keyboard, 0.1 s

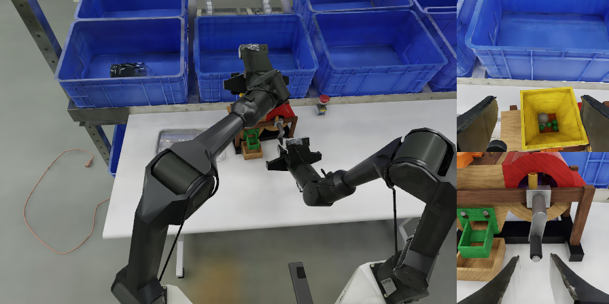R 173 649 537, -20 33 92, 98 -1 22, 25. L 61 458 621, -10 53 84, 99 1 12, 72. Camera 733, 0 78 63, 100 0 0

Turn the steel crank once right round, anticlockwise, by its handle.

R> a2 w5 x1
